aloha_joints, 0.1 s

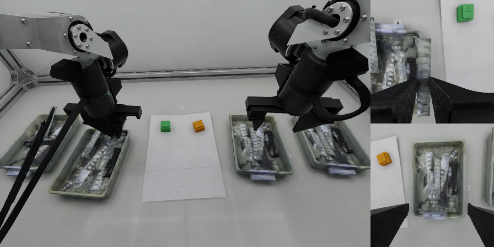R joints 15 90 70 -61 4 22, 302 -225 148, 17 -2 -99, -11 -99 0, 87. L joints -23 109 87 -67 -1 -17, 331 157 113, 1 0 -100, -11 -99 0, 19. Camera 35 -21 456, 69 0 -73, -3 -100 -3
[-0.408, 1.910, 1.514, -1.166, -0.011, -0.288, 0.22, 0.258, 1.564, 1.223, -1.062, 0.064, 0.377, 0.99]

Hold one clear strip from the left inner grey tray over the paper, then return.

[-0.322, 1.848, 1.367, -1.085, -0.014, -0.206, 0.08, 0.258, 1.564, 1.223, -1.062, 0.064, 0.377, 1.00]
